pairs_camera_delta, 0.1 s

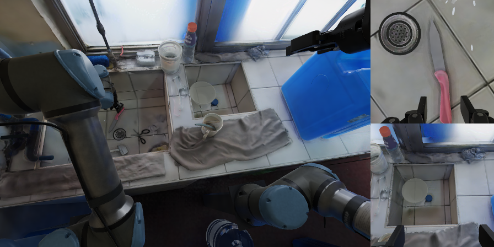R 308 -190 448, -14 -13 98, 99 -10 13, 87. L -426 -84 1036, -13 49 86, -90 -43 10, 44. Camera 740, 8 -39 -92

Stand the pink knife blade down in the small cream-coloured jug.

L: position x=-4 y=-1 z=+18 rotation rx=+1.3 ry=-0.8 rz=-3.1
